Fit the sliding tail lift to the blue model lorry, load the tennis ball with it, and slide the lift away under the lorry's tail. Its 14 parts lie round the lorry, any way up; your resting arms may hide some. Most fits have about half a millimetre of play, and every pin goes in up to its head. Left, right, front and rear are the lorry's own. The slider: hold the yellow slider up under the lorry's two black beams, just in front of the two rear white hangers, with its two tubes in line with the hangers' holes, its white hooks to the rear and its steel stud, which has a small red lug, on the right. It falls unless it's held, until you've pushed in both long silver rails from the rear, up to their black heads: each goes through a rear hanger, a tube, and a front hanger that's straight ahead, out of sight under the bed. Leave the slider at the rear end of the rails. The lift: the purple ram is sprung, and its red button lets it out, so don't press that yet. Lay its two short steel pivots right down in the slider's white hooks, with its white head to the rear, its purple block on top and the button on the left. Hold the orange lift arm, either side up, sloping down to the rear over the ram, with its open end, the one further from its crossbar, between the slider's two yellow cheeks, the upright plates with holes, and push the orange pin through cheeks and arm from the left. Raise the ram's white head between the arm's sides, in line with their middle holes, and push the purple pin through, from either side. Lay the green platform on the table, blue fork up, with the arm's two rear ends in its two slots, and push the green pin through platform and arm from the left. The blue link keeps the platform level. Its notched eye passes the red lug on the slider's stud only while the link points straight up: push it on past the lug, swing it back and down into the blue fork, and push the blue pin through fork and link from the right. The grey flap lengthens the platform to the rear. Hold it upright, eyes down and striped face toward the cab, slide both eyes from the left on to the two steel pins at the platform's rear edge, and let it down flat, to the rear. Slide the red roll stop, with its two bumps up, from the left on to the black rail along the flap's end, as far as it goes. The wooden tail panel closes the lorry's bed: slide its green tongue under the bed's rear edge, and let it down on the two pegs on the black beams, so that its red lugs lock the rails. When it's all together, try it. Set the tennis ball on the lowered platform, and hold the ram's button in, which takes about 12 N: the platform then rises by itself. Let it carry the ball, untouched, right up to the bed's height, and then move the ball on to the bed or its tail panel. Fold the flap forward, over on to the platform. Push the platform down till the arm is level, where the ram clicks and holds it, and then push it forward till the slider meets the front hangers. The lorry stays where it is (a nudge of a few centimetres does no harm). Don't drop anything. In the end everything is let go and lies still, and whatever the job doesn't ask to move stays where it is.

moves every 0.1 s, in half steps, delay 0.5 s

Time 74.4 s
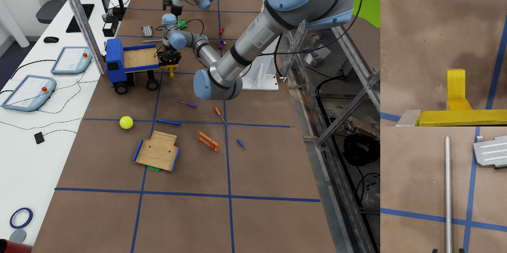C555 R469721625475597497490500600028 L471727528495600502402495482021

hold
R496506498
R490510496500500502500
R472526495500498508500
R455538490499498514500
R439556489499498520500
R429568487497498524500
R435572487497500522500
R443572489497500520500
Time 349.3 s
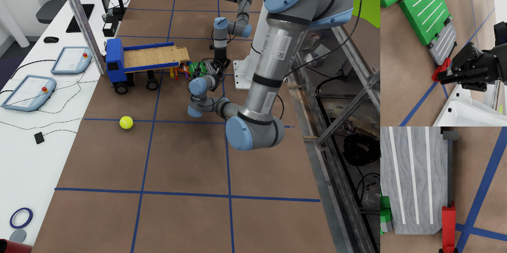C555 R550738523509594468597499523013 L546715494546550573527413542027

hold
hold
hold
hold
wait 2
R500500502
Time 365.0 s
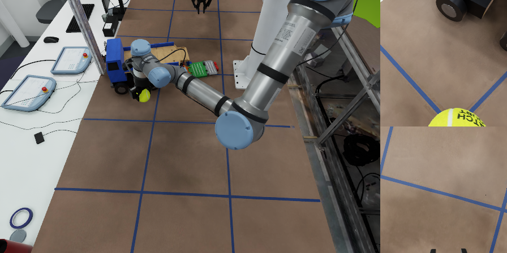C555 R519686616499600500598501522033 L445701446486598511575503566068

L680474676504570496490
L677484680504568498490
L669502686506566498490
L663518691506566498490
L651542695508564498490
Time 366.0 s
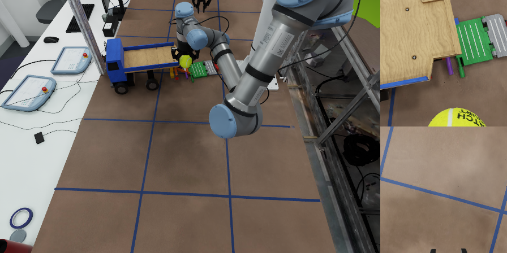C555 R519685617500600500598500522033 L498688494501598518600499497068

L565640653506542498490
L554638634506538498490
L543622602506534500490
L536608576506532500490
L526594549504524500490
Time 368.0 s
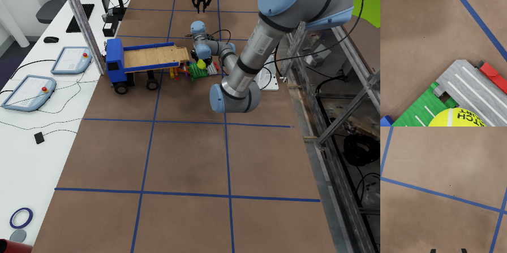C555 R519685617500600500598500522033 L522734543513597522584501446068

hold
hold
hold
R500500500500500500540 L498498500500500500520
R500500500500500500540 L498498500500500500520
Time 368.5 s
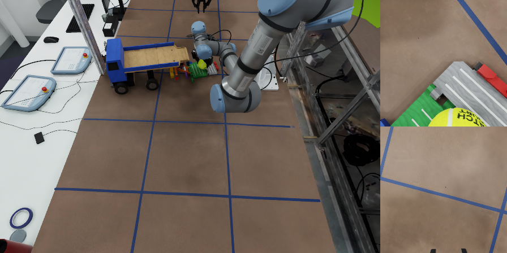C555 R519685617500600500598500522033 L523734543514596522584500446068

R500500500500500500540 L498500500500500500520
R500500500500500500540 L498500500500500500520
R500500500500500500539 L498500500500500500519
R500500500500500500524
R500500500500500500514
R500500500500500500514
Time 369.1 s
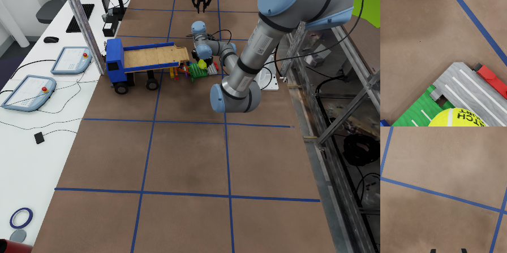C555 R519685617500600500598500522040 L524734544514596522584500446068

hold
hold
hold
hold
hold
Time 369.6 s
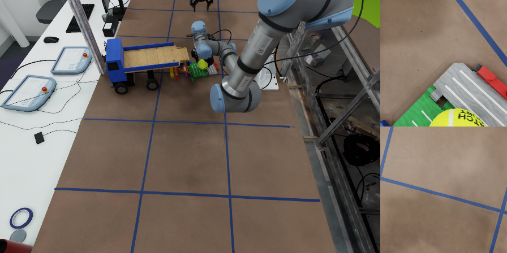C555 R519685617500600500598500522086 L524734544514596522584500446087

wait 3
R504498492500496498500
R507496482500494498500
R518490459498482498500
R529484437496474498500
R544472404492454498500 L500490498
R554466379490438496500 L498480498
R567456351486416497500 L496452494
R576450330482398497500 L496430490
R583446316478384497500 L491406486500496500500
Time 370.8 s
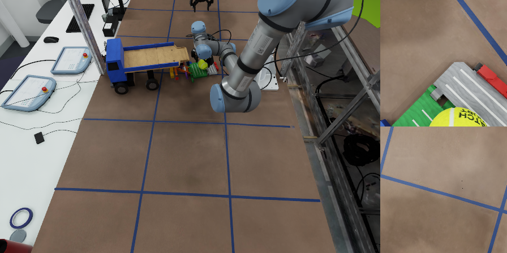C555 R520685615500600500597500524087 L523734544514596522584500446087

R587444308476376499500 L491388482500492502500
R587444310474378499500 L485362477502486502500
R585444314472382501500 L479338473502482504500
R580448330474396501500 L468316463504478506500
R573454342476410503500 L462302454504474506500
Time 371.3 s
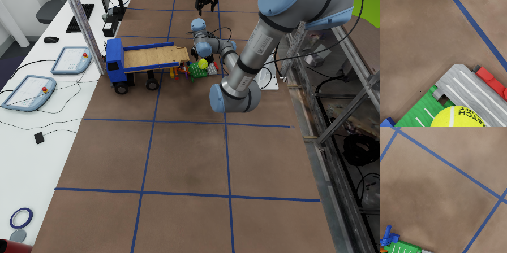C555 R528680596503600495583501556087 L523729543514596523584501446087

R562460367480428503500 L449310432506470508500
R553466385484444503500 L438324417506466508500
R540474414488460503500 L423370391508462510500
R531482434492472500500 L412412372510456510500
R520488459496482500500 L399474355512452509500
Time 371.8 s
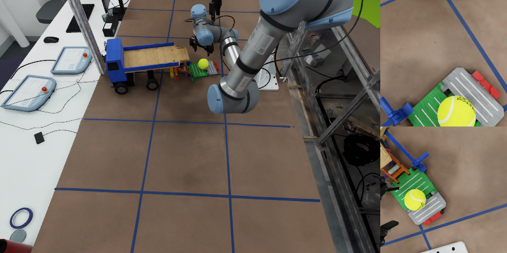C555 R540672568509598485535511593087 L520708541510596525588503452087

R513494475498490500500 L393524345514450509500
R507496488 L393576351516450509500
R504498494 L397612359516452509500
R502500496 L408644380516456507500
L419666396514462507500
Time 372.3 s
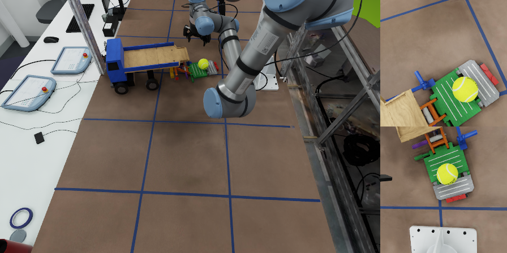C555 R548667552513597480508519598087 L510685527501596529595509469087

L432680419514466505500
L443688435512470505500
L458684458512474503500
L467674474510476502500
L474646493510478502500
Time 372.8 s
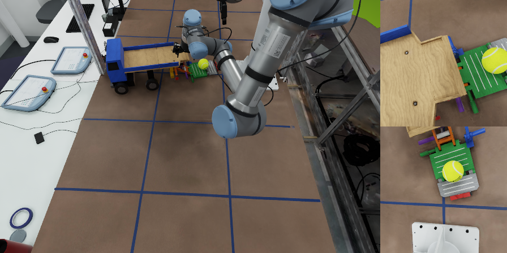C555 R549667550514597480505519598087 L494696507488593536599515494087

L480622509510480502500
L485584529506486502500
L490554543504492500500
L494530546
L496516544
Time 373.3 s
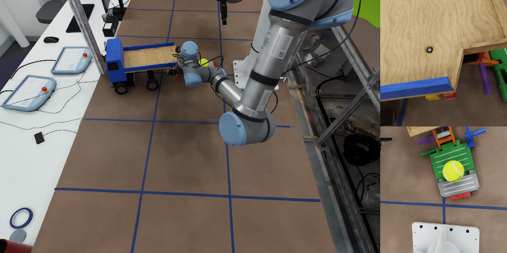C555 R549667549514597480504519598087 L485722498480590540598517511087

L500510532
L503508522
L505506512
L506506508
L506506504
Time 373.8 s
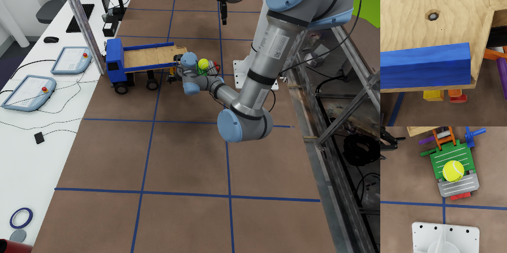C555 R549667549514597480504519598087 L482733502476588541597518518087

L506506502
L504504500
hold
hold
hold
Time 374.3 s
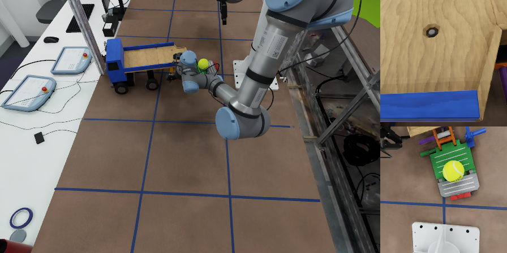C555 R549667549514597480504519598087 L481734505476588541597518518087

hold
L500500500500500500460
L500500500500500500460
L500500500500500500460
hold
L500500500500500500460
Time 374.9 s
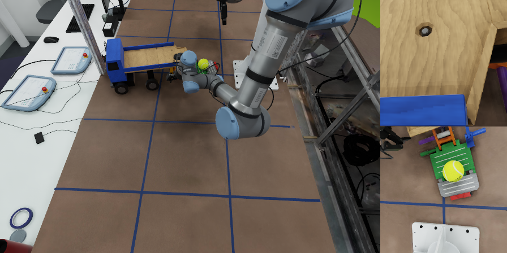C555 R549667549514597480504519598087 L482735505477588541597517518087

L500500500500500500460
L500500500500500500460
L500500500500500500460
L500500500500500500460
L500500500500500500474
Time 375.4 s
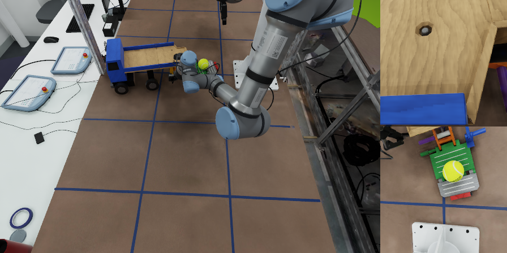C555 R549667549514597480504519598087 L482735505477588541597517518053

L500500500500500500488
L500500500500500500493
hold
hold
hold
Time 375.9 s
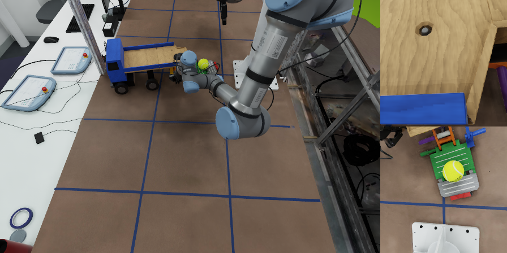C555 R549667549514597480504519598087 L482735505477588541597517518009

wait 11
L498500506
L497500514
L495500520
L495500524
L495500526
L495500526
L495500522
L497500520
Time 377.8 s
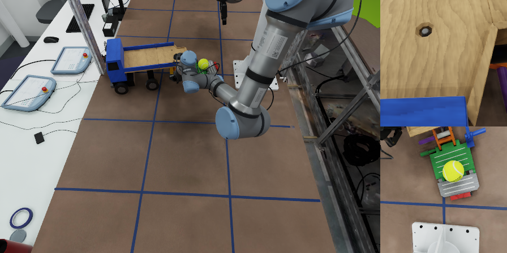C555 R549667549514597480504519598087 L482735505477588541597517518000

L499498516
L499498514
L500498510
L500498508
L500496508
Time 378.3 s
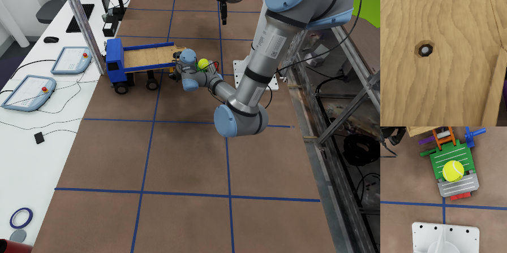C555 R549667549514597480504519598087 L481735508477588541597517518000

L500496508
L500496508
L500496508
L500496508
L500496508
